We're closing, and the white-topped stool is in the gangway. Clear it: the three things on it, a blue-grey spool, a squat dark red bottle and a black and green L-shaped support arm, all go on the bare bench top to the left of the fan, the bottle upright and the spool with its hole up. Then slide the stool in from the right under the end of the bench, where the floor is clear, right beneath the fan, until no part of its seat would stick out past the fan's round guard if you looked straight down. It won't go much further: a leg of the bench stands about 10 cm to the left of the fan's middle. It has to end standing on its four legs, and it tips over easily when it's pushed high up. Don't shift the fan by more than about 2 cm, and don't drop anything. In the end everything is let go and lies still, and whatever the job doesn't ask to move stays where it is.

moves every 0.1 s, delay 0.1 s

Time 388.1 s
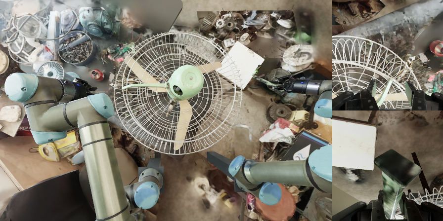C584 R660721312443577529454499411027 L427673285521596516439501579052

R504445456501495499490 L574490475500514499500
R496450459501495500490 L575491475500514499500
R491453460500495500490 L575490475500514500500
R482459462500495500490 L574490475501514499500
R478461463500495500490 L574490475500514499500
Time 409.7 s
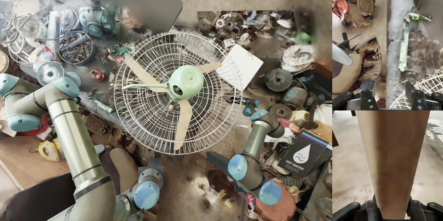C584 R659898329429561534546503589045 L390697270527595485549500587052

R500504500503493498511
R498509498501494499500
R496513497500496499500
R496511498
R496511497
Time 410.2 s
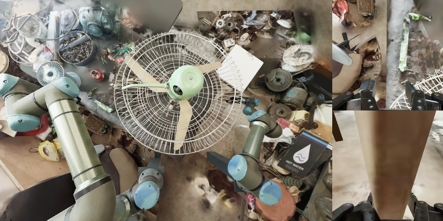C584 R659900329428562531539500592055 L390697270527595485549500587052

R496510496
R497509496
R497504496
R497502495
R497502494499501500500
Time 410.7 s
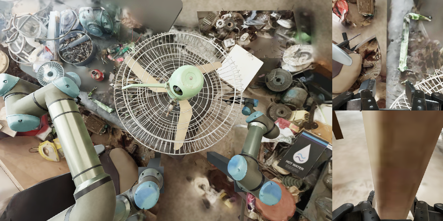C584 R657903327427562531539500592055 L390697270527595485549500587052

R499500497
R498500495
R497501494
R497501493500501500500
R498501494
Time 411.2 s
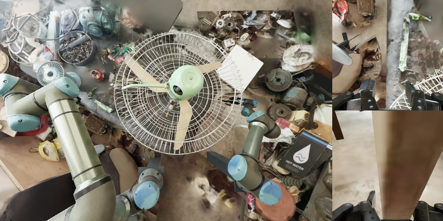C584 R656903326428562531540500592056 L390697270527595485549500587052

R497501492
R498501493
R498501494
R498502495
R498502495499501500500
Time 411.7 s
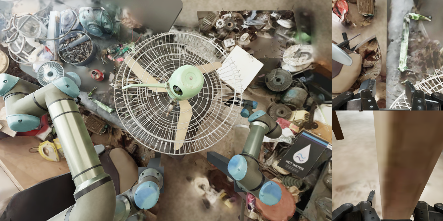C584 R656903325428562532541499591056 L390697270527595485549500587052

R498502495
R498502494
R498502494
R497502494
R498502495
